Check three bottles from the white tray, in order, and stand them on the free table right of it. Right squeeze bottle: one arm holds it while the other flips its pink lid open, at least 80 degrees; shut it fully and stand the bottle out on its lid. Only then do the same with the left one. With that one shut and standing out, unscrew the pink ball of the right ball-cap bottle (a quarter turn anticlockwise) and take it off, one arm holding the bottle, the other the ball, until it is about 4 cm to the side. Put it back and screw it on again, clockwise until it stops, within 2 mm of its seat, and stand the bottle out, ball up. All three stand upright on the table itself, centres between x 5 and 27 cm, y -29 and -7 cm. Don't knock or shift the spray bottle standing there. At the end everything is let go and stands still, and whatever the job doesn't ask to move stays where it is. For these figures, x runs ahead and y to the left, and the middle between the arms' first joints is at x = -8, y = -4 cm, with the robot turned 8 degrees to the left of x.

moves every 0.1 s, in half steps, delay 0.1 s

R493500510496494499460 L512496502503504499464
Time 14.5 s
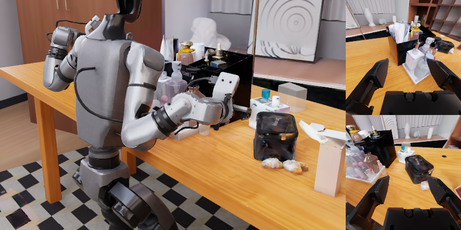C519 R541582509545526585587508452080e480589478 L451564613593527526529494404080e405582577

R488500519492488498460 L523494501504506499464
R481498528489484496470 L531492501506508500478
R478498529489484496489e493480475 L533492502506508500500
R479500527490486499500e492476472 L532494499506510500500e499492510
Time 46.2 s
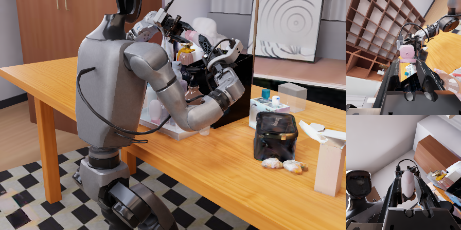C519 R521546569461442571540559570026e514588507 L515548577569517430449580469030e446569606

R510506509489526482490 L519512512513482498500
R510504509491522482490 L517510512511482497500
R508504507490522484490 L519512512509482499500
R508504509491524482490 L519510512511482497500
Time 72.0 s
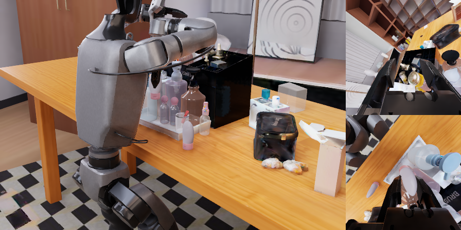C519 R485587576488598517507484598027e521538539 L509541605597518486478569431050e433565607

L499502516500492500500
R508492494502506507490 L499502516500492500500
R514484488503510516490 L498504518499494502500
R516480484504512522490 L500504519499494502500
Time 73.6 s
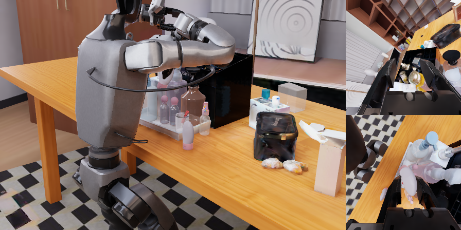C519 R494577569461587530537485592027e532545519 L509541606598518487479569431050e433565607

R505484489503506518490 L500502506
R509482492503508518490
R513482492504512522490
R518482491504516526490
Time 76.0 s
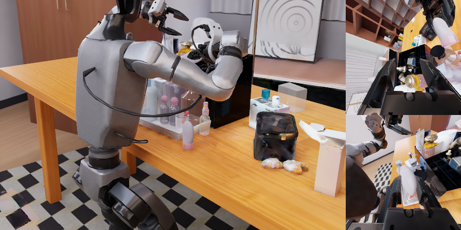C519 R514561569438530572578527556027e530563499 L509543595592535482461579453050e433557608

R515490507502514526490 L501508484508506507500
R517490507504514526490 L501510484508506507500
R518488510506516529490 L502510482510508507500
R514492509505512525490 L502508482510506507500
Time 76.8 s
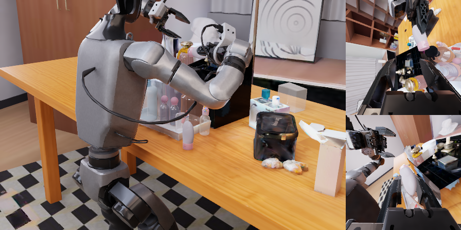C519 R521558573447510585577547543027e528569500 L509545588587544480452581466050e436553609

R509494505502508520490 L509514484506504506500
R507494504503508518490 L510514487505504506500
R505494504503508518490 L512512489505504504500
R503494503503506516490 L510512488503504503500
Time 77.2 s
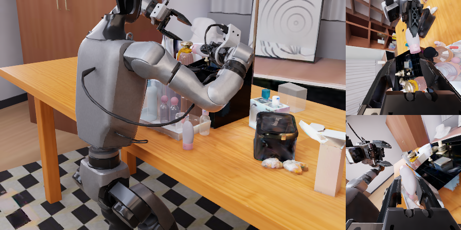C519 R524557575453503588575554538027e527571500 L510546586586548480448581471050e438552609

R501498503503502511490 L507508490
R499498502501502509490 L509506492
R499498502501502509490 L510504495
R497498501501502509490 L512504495
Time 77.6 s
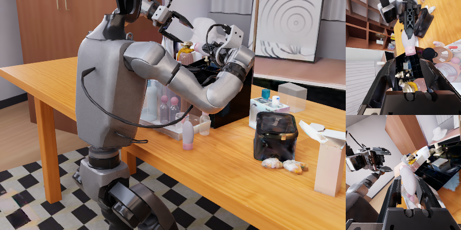C519 R526556575456499590573558536027e527573501 L512548585585549480447580473050e440552609

R497498501501502509490 L511504497
R497498501501500509490 L511504497
R497498501501500509490 L511502499
R497500501501500509490 L511504499
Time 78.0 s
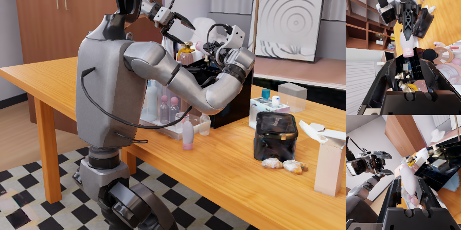C519 R527555576459497591572560534027e526573501 L513549584584550480447580473050e441552609

R496498501501500509490 L511504499
R497498501501502509490 L511502497
R497498501501502509490e493514510 L511502497
R496498501501500509490e492514512 L511502499
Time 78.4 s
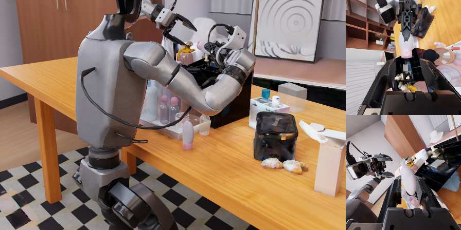C519 R527555576461495592570563533027e526574502 L514550584584550480447580473050e442552609

R496498501502500507490 L511502499
L509500499
R494500500 L507498498
R492502500 L504498499
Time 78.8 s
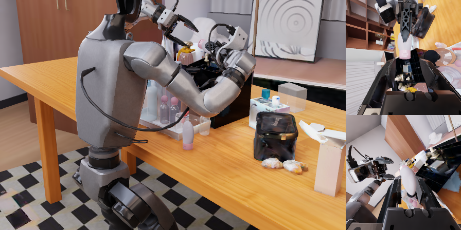C519 R528554576463493593569565532027e525576503 L515551583584550480446580473050e443552609

R492502500
R492502500
R492502500
R492502500
R492502500
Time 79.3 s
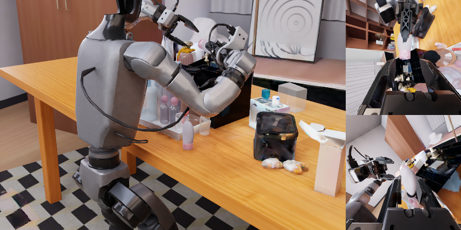C519 R528554576463493593569565532027e525576503 L516551583584549479447580473050e444553609

R492502500
R492502500
R492502500
R492502500
R494502500
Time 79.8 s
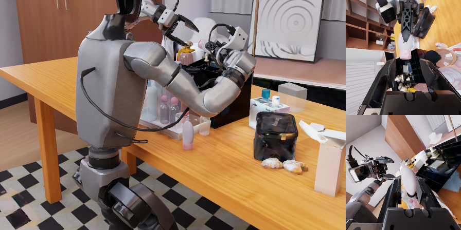C519 R528555576463493593568565533027e525576503 L516550583585549479447580473050e444553609

R496500501
hold
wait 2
L505504504
L511508505
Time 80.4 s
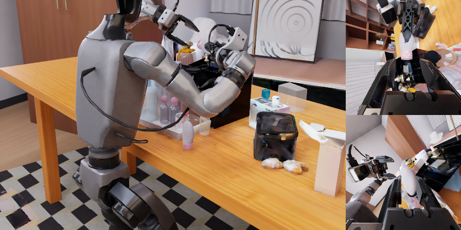C519 R527555576462493592568565533027e525576503 L516550584585549480447580473050e444553609

L515512505499502502500
L511516504
L511514504
L510514503499502502500
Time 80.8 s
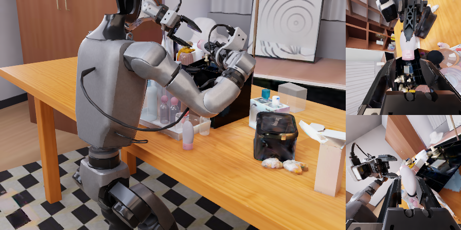C519 R527555576462493592568565533027e525576503 L518551584585549479447580472050e445554609

L510514503
L510512503498502499500
L508510502
L506508500
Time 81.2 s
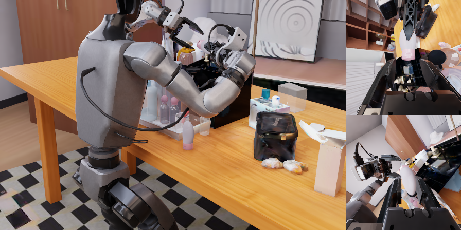C519 R527555576462493592568565533027e525576503 L520553585585548478447580472050e446555609

L506508500
L507510498
L507510498
L507510498
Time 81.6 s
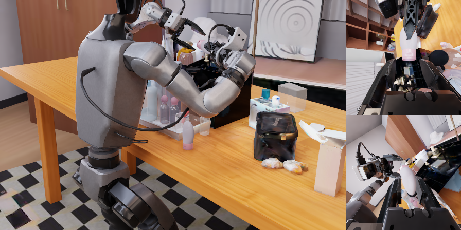C519 R527555576462493592568565533027e525576503 L521554585585548478447580472050e446555609

L507510498
L507510498
L507508498
L507508498
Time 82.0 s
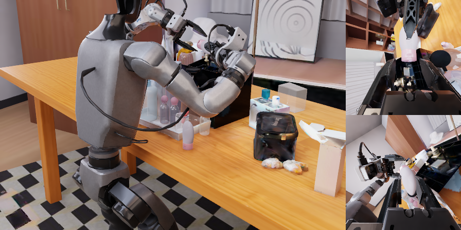C519 R527555576462493592568565533027e525576503 L523555586585548478447580472050e447556609

L507508498
L505506497
L503504497
L501502496
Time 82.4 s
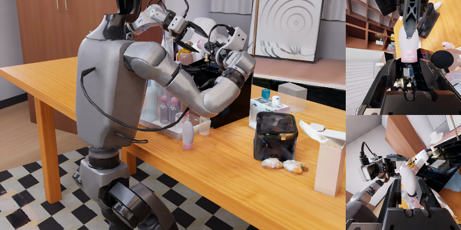C519 R527555576462493592568565533027e525576503 L524556586585548478447580471050e448556609

L499502496
hold
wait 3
L499500497500502500475
L499500497500502500475
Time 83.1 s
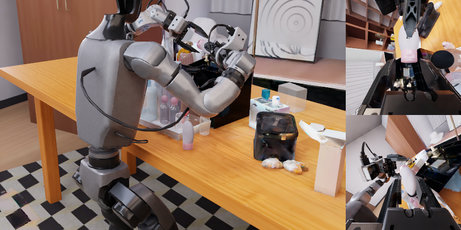C519 R527555576462493592568565533027e525576503 L524556586585548478447580471044e448556609

L498500499500502500486
L500500500500502500495
L501500498500502500495
L501500498500500500495
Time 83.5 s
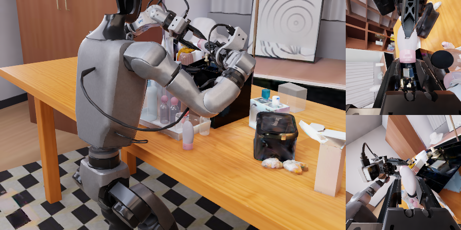C519 R528554576462492592568565533027e525576503 L524556586584549477447580472030e448557609

R492500493505492510490 L490494493491514503505
R487496488511484520490 L479488487482526505500
R482492484516478528490 L474482482473536506500
R484492483518476531490 L473476479473538506500
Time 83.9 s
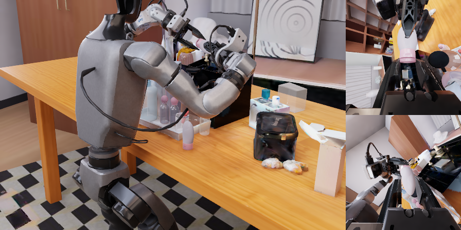C519 R526554575458486590562568539026e524577503 L522555585581549468443577472030e447557609

R483490482518476531490 L473476479470536508500
R483492482518476531490 L474476477467536506500
R483492482518476531490 L476478478464534508500
R483492482518476529490 L476478476465532506500
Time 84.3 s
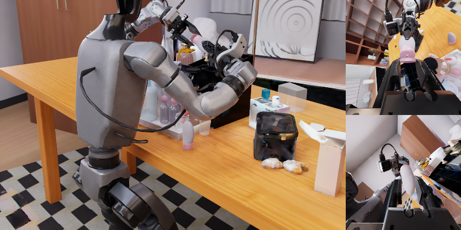C519 R524552573451469582544572554026e523579504 L518551582571544445434569471030e448559608

R487494488512482521490 L483484482475522505500
R487496488511484518490 L484486483476520503500
R485498487511484518490 L484488483475520505500
R485496487511482518490 L483486480474520504500
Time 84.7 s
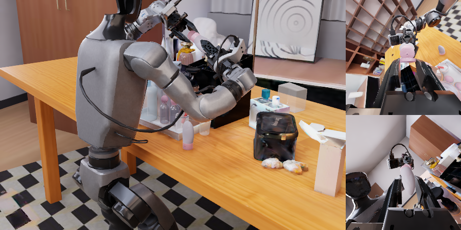C519 R522550571448456574529572563026e522581505 L516549580562536430429563469030e450561608

R485496489511482518490 L484488483474518502500
R487496490509484518490 L486490483476516503500
R487496490509486518490 L486490483476516503500e498502499
R488496490510486516490 L489490482479514502500e497500501
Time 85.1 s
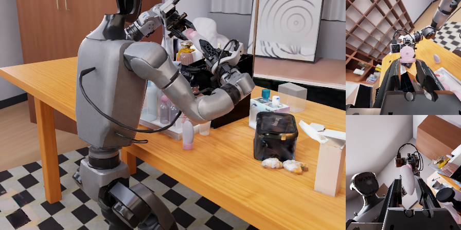C519 R520549569448447567517570570026e520582506 L514547578555526421425557467030e451562607

R488496490508486515490 L488492484480512502500
R490496491507486513490 L490492484483512501500
R490498493507488513490 L492494485483510501500
R490498493507488513490 L492494485483510501500
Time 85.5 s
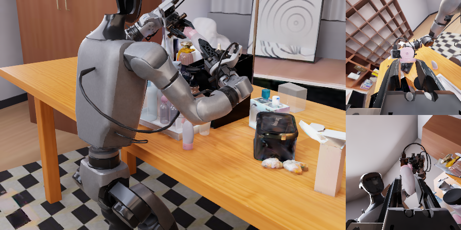C519 R519549567448440561508567573026e519583507 L513545577551518416423553464030e451563607

R488498492507488511490 L490494486483510501500
R490496493505490510490 L492494485485510502500
R490498493505490510490 L492494487485510502500
R490498493507488511490 L492494485485508502500
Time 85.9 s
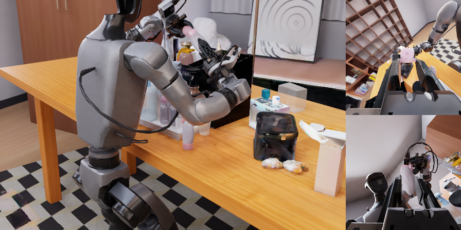C519 R519548566450435557501565576026e519584508 L512544576548510413422550463030e451565607

R489498495507488511490 L492496487485508502500
R489498495505488510490 L492496485485508502500
R487498494505488510490 L492494485485508502500
R488498492507488511490 L492496485483510501500e494504500
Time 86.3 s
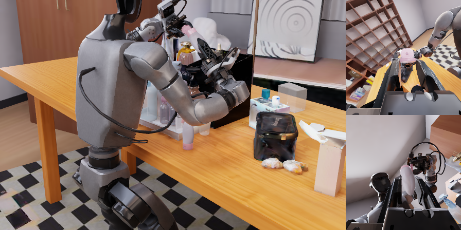C519 R518547565451430552495562578026e518585509 L511543574546503411421547461030e451566606

R489500495504490508490 L493498487489508503500
R490502497501492504490 L495502490493506502500
R492502500 L496504492
R494502500 L495502494
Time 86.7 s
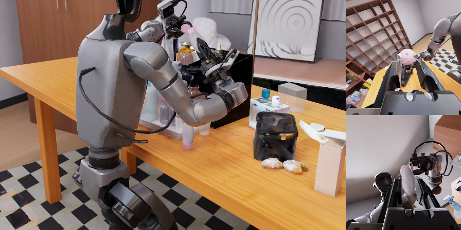C519 R517547565452427548490559580026e517585509 L511542573544498410420545460030e450567606

R494502500 L497504495
R494502500 L497504495
R493502502 L497504495
R493502502 L495504494
R493502502 L495502494
R494502500 L497502495
R494502500 L497502495
R493502502 L497502495
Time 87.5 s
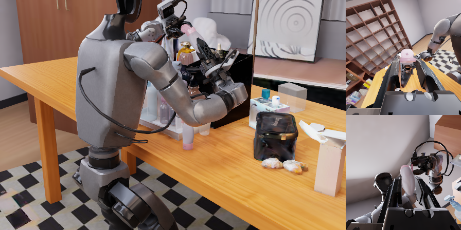C519 R517547565452427548489559580026e517585509 L510542573544497410420545460030e450566607

R494502500 L497502495
R494502500 L497502495
R498504508493506489490 L501508503514498502500
R504508514487514481490 L507514511531492501500
R509510518483520474490 L513520519542486500500
R511510520482522471490 L514520521542484499500
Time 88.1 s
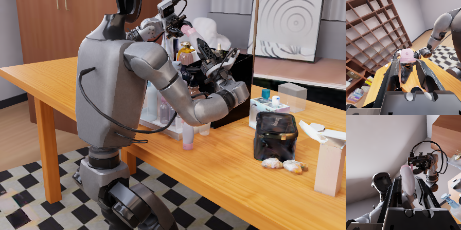C519 R518548565450431553495563577026e518585508 L511543574546507411420548462030e450564607

R512510523482522469490 L516520522541482496500
R514510521482524469490 L518518522539480495500
R514508521483524467490 L519518521537478495500
R515508519485526468490 L521516519538476493500
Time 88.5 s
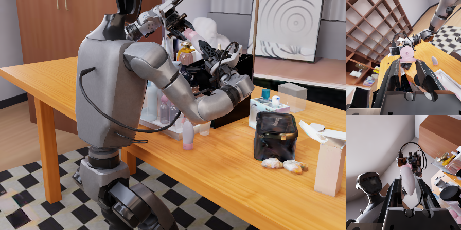C519 R520550568447447566515571569026e521582506 L513547578554528421424557468030e449560608

R515506519485524468490 L521516519536474492500
R517506520486524471490 L522514517532474491500
R512502514489518480490 L517508514521482494500
R511500512491516481490 L515504511519482493500
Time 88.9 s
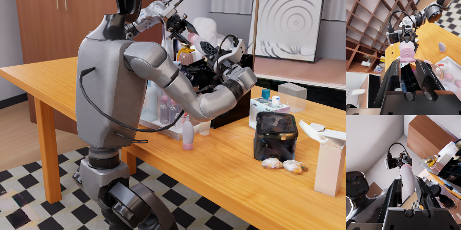C519 R522552571448463577535573558026e522580505 L516551581565542437430565471030e447557609

R512498510493516481490 L516502509519482493500
R513500510491516481490 L516504509519480491500
R513500510493516481490 L516504509518480491500
R512498510493514483490 L516502509515482492500
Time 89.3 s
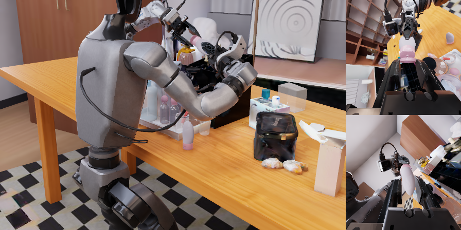C519 R524553573451473583546573551026e523579504 L519553583572547449435570472030e445555609

R512498510495514484490 L514500509513484492500
R510496507496512486490 L512498508513486492500
R509496505497510489490 L508496507509488492500
R509494505499508489490 L509494505508490494500
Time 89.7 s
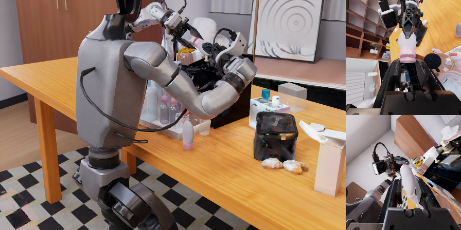C519 R525554575454482587555571544026e524578504 L521555584578549460439574472030e445555609

R509494505499508489490 L511494505508490494500
R511496505497510489490 L511496505508488494500
R511498505497510489490 L511498505506488494500
R509496505497510489490 L509496505506488494500
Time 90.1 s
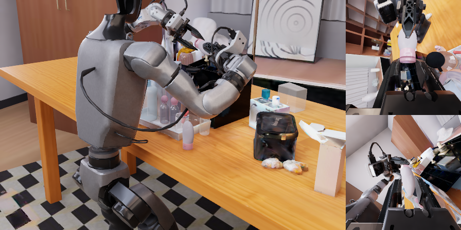C519 R526555575457486589560569540026e524577503 L522556585580550468441576471030e445554609

R511496505497510489490 L511494505509490492500
R509494505499510491490 L509494505508490494500
R510496503499508491490 L510494503506492494500
R510496503499508491490 L510494501506492494500
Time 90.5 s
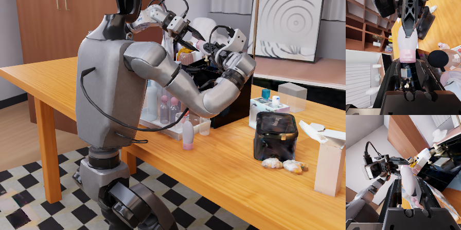C519 R526555576459491591565567536026e525576503 L523557586583550475444577471030e445553609

R511496504499508491490 L513494500506492494500
R511496505499508491490 L513494500506490494500
R509494505500508494490 L511492499506494494500
R506494502501506496490 L507492498504496493500
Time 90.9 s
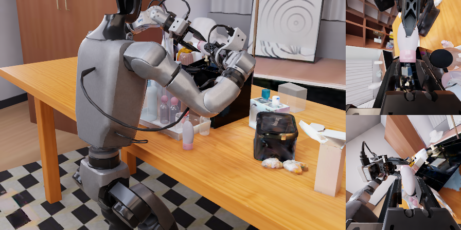C519 R527556577462495592569565532026e525576503 L524558586584551482446579470030e447553609

R504492501 L505490497502500494500
R504492501 L504488495502502494500
R504492501 L506488495502504494500
R504492499 L506488495502502494500
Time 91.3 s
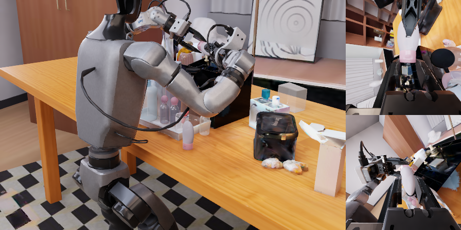C519 R527556577463496593570564530026e525576503 L524558587585551484447579470030e447553609

R504492499 L506488495502502494500
R504492499 L504488495500502494500
R504492501 L504488495500504494500
R504492499 L504488495500504494500
R504492499 L504488493500504494500
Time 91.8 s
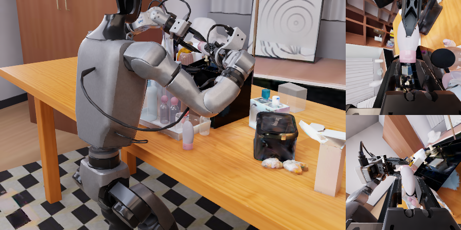C519 R527556577463496593570565530026e525576503 L524558587585551484447579470030e447553609

R504492499 L504486493502504494500
R504492501 L504486493502504494500
R504492499 L504488495502504494500
R504492501 L504488495500504494520
R504492501 L504488493500504494520
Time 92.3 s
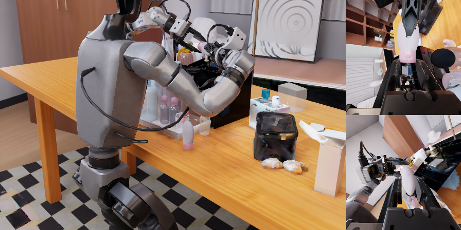C519 R527556577463496593570565531026e525576503 L524558586585550483447579470034e447553609

R506494500 L504488499499500496513
R506494500 L503488503
R506494500 L503488505
R506494500 L503488503
